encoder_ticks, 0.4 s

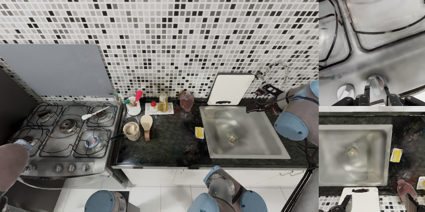R joints 45 -126 111 -95 -71 -41, 373 -397 451, 45 0 -89, 0 100 1, 87. L joints 155 -63 105 -138 -103 264, 196 915 83, 24 0 -97, -33 -94 -8, 25. Camera -49 71 1006, 63 1 -78, 1 -100 0
2558,616,3316,971,1235,1578,87,3806,1333,3244,474,876,5054,25

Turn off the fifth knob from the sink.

2558,616,3316,971,1235,1578,87,3808,1335,3240,477,875,5023,24
